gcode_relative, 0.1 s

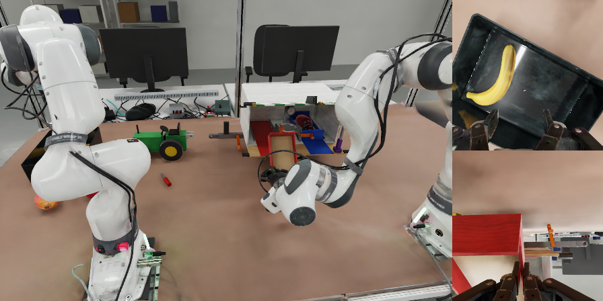R 262 -7 113, 97 -6 -24, 6 100 -2, 4. L 592 874 189, 1 1 -100, -86 -52 -1, 59. Camera -546 287 723, 84 -11 -53, -13 -99 1

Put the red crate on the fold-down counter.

T1 G91 G1 X4.3 Y3.3 Z4.8 A0.4 B4.5 C-0.1 S0.2
T2 G91 G1 X0.0 Y0.0 Z0.0 A0.0 B0.0 C0.0 S59.6
